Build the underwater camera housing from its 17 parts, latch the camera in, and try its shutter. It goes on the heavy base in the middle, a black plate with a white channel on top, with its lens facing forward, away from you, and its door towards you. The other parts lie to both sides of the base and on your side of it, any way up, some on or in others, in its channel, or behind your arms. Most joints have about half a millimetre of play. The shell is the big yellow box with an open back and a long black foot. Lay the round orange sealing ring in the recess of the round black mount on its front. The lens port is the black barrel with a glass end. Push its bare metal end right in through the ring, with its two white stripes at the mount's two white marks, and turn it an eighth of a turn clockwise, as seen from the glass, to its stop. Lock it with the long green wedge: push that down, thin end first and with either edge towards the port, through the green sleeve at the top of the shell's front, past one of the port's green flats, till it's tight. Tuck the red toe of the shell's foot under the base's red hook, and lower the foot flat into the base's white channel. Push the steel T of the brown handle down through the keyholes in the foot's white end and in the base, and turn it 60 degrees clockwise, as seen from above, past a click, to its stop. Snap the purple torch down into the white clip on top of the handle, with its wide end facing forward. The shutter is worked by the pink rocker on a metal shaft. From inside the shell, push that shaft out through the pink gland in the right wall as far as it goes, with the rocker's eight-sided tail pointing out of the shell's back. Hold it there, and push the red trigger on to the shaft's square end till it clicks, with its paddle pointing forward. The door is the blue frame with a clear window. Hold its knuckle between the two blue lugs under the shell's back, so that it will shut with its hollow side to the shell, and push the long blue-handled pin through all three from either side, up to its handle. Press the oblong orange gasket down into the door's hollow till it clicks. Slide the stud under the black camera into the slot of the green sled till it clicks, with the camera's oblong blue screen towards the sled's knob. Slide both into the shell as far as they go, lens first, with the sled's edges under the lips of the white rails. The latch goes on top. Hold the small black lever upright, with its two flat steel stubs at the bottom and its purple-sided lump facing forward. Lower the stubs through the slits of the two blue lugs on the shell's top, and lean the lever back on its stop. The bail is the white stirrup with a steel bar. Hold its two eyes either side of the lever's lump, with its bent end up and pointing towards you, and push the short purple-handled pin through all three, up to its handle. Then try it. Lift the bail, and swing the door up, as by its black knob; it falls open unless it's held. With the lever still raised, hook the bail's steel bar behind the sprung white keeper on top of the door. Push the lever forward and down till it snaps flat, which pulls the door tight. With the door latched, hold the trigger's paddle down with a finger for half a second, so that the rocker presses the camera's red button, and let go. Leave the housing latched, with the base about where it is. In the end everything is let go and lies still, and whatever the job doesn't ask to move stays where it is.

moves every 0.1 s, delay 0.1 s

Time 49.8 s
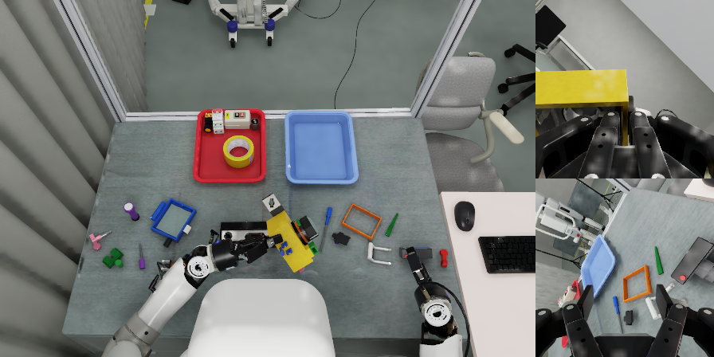C560 R606776343505540592551578463072e586758232 L511744346595479523499571571008e419763283

R551519475508527492500
R540516478506522494500
R528512483504516496500
R515505492502508498500
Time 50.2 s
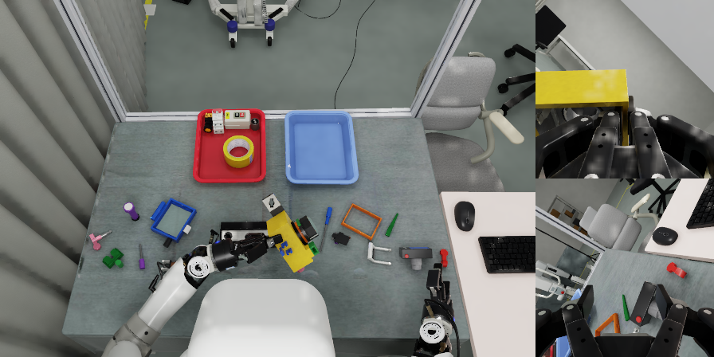C560 R625782334540528587545577455072e575762228 L511744346595479523499571571008e419763283

R503502498e493504503
Re495503502
hold
hold
